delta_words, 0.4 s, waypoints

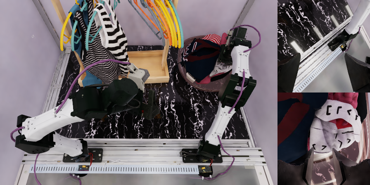R 473 803 672, 13 86 49, 97 1 -26, 37. L 29 600 293, 70 56 46, 71 -42 -56, 88. Camera 950, -1 86 51, 100 1 0

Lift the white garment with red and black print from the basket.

R left 2 down 14 away 5 tipaway 1 close 1 L right 0
